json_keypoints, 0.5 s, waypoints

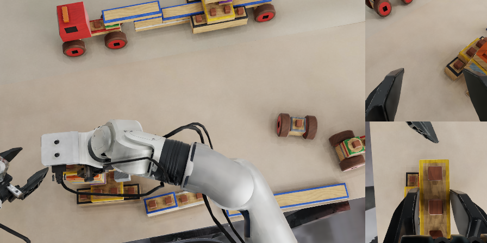R 264 177 157, 1 48 -88, 100 2 3, 31. L 287 281 120, 65 -56 -51, -65 -76 0, 62. Camera 70 17 929, 31 -3 -95, -10 -100 0
{"right": {"points": [262.2, 119.4, 262.5, 238.3, 176.7, 156.7, 289.2, 177.7, 158.0]}, "left": {"points": [208.6, 348.9, 181.0, 260.3, 250.5, 119.9, 313.6, 312.4, 120.0]}}

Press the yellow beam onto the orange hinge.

{"right": {"points": [261.1, 121.3, 261.1, 251.0, 178.4, 155.6, 271.0, 178.9, 155.8]}, "left": {"points": [208.6, 349.0, 181.1, 260.2, 250.6, 120.0, 313.6, 312.6, 120.1]}}
